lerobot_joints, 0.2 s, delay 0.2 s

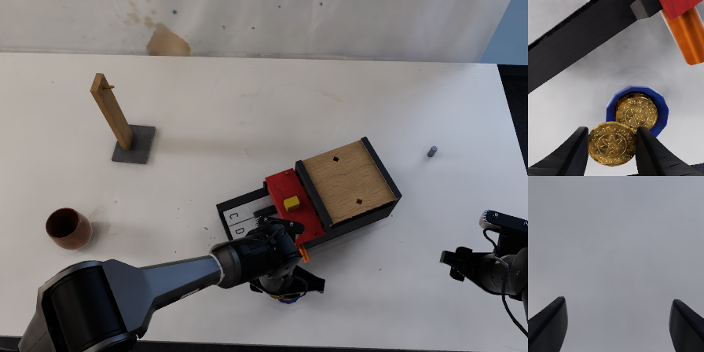R joints -24 66 -33 1 45 -3, 206 -363 119, 28 -10 -96, -31 -95 1, 70. L joints -61 107 -69 -2 54 -48, 182 -10 71, -1 -4 -100, -18 -98 4, 33. Camera -7 6 875, 46 2 -89, 3 -100 0
{"right_j1.pos": -24.3, "right_j2.pos": 66.4, "right_j3.pos": -32.8, "right_j4.pos": 1.2, "right_j5.pos": 44.8, "right_j6.pos": -2.6, "right_grip.pos": 70, "left_j1.pos": -61.4, "left_j2.pos": 106.9, "left_j3.pos": -69.3, "left_j4.pos": -2.1, "left_j5.pos": 53.9, "left_j6.pos": -47.7, "left_grip.pos": 33}

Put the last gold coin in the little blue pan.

{"right_j1.pos": -24.3, "right_j2.pos": 66.4, "right_j3.pos": -32.8, "right_j4.pos": 1.2, "right_j5.pos": 44.8, "right_j6.pos": -2.6, "right_grip.pos": 70, "left_j1.pos": -63.4, "left_j2.pos": 111.2, "left_j3.pos": -73.5, "left_j4.pos": -0.3, "left_j5.pos": 54.7, "left_j6.pos": -51.1, "left_grip.pos": 27}
